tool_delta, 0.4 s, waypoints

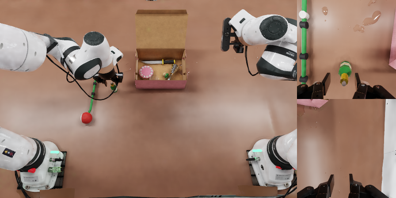R 375 773 604, 5 83 56, 1 -56 83, 33. L -198 944 461, 0 100 -1, 100 0 1, 51. Camera 1020, -1 93 37, 100 1 0

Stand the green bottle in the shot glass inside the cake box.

R505490497501504501499 L500498498500501499499
